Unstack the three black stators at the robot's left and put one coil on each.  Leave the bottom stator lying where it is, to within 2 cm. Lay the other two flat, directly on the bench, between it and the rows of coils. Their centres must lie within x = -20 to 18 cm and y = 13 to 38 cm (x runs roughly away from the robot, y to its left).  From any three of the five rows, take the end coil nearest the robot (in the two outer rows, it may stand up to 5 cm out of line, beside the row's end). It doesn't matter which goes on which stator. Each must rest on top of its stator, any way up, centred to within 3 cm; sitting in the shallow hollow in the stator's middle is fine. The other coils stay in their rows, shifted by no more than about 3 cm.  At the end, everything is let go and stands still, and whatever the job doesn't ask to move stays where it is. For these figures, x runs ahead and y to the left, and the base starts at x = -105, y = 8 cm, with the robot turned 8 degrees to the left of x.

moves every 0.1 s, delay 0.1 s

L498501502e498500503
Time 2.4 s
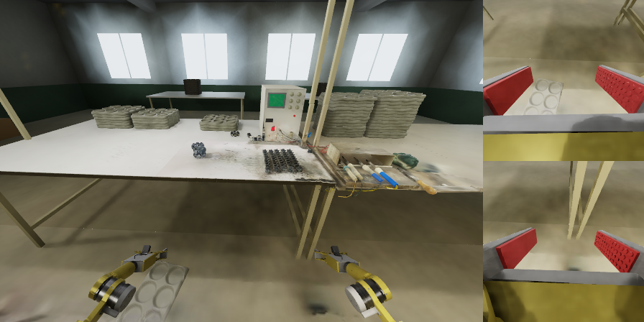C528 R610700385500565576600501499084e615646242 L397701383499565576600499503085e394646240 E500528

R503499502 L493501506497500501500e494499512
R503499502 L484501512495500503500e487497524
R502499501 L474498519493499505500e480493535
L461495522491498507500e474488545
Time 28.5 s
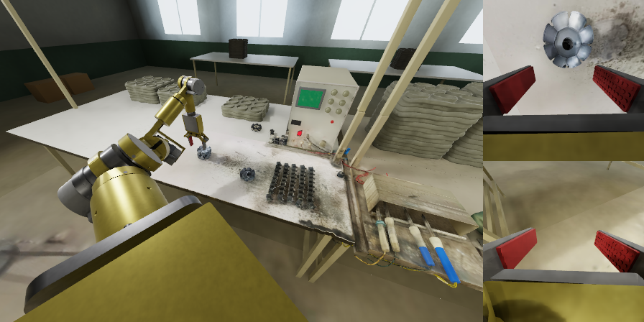C540 R680736247559565548563500422084e570646166 L437644446501600500592499460081e410592386 E550540

L502514498
L502510499499501500500
L501510499
L500512500
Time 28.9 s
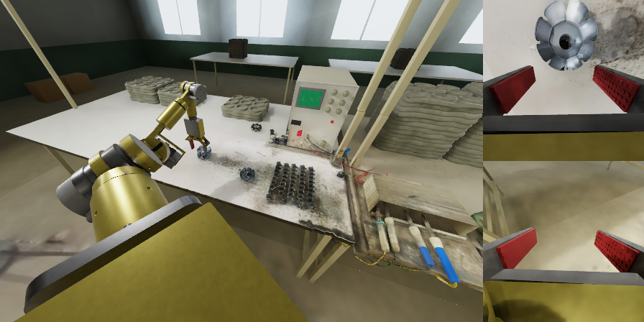C540 R680736247559565548563500422084e570646166 L437649446500600500591500458081e410595385 E550540

L500513500
L500511500
L500510499
L500508501
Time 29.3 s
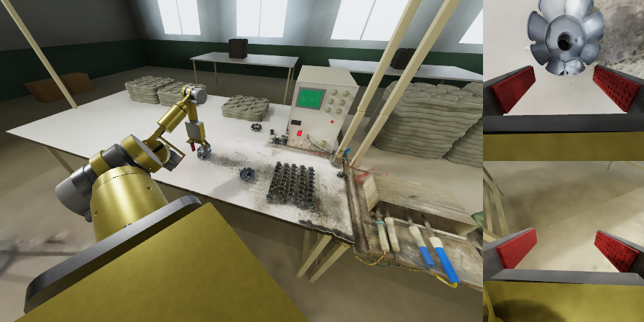C540 R680736247559565548563500422084e570646166 L437654446500600500591500458081e410597384 E550540

L501507503
L501504502
L502501503
L503500505
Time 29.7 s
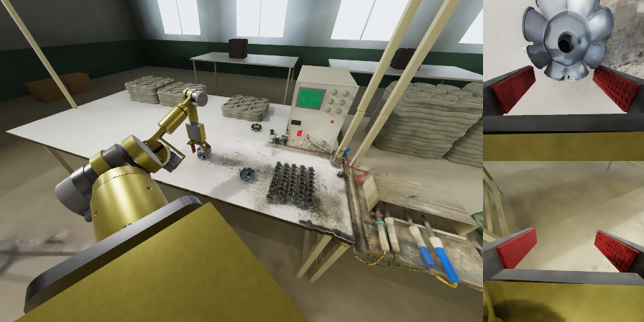C540 R680736247559565548563500422084e570646166 L438656447500600499591500458081e410598384 E550540

L503500506
L502500503500500500460
L500500501500500500460
L500500500500500500460
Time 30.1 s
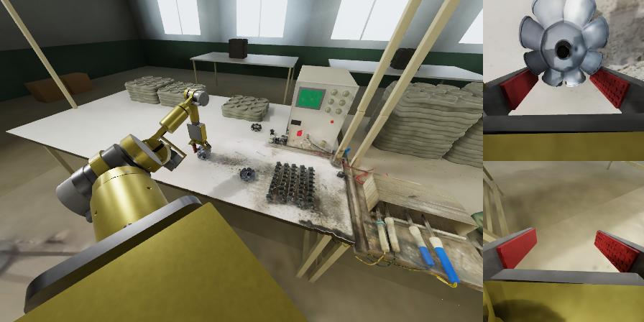C540 R680736247559565548563500422084e570646166 L439657448500600499591500458074e411597385 E550540

L500500500500500500460
L500500500500500500460
hold
L500493500
L501487500
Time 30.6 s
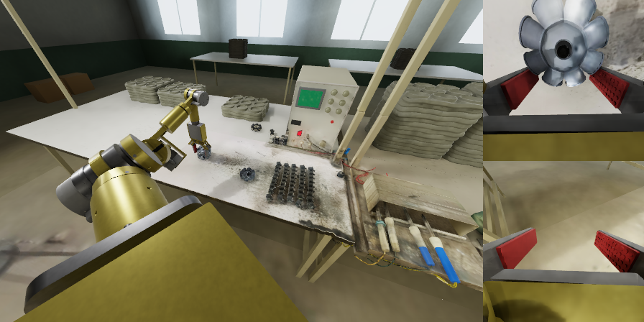C540 R680736247559565548563500422084e570646166 L438657448500600499591500458073e411596385 E550540

L501485501
L500487501
L500493500
hold
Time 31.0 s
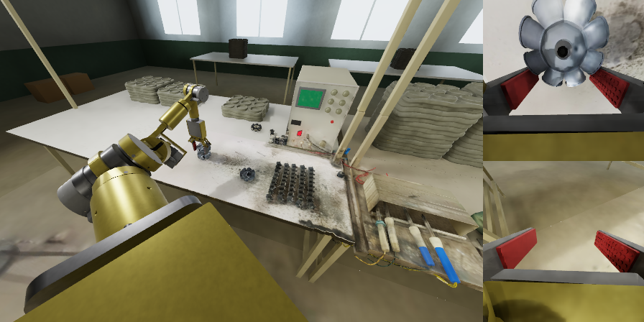C540 R680736247559565548563500422084e570646166 L439652448500600499590500457074e411594386 E550540

hold
hold
L510500499501502500490e501500500
L536501492502506501490e506501502
L565503479502510501490e513500505
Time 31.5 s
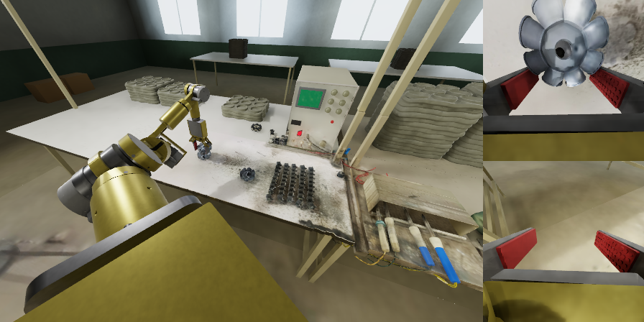C540 R680736247559565548563500422084e570646166 L442651448499600500590501456074e412594387 E550540

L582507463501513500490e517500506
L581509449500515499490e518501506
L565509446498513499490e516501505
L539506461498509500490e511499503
